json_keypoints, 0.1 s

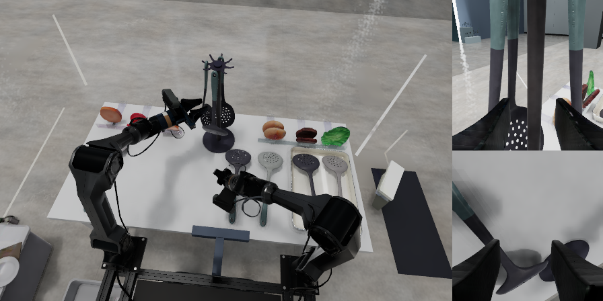R 253 -23 100, 42 26 -87, 29 87 41, 41. L 467 97 260, 61 -79 -1, -79 -61 0, 37. Camera -133 -40 913, 54 4 -84, 11 -99 3
{"right": {"points": [201.6, -54.1, 204.2, 243.5, -49.3, 87.8, 261.6, 3.8, 112.7]}, "left": {"points": [394.0, 192.5, 260.8, 444.7, 80.1, 259.7, 489.6, 114.6, 259.9]}}

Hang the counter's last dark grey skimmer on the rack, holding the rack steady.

{"right": {"points": [162.7, -55.0, 183.8, 191.5, -82.1, 66.3, 195.5, -19.9, 69.5]}, "left": {"points": [394.2, 192.4, 261.1, 444.3, 79.7, 259.8, 490.1, 114.8, 260.0]}}
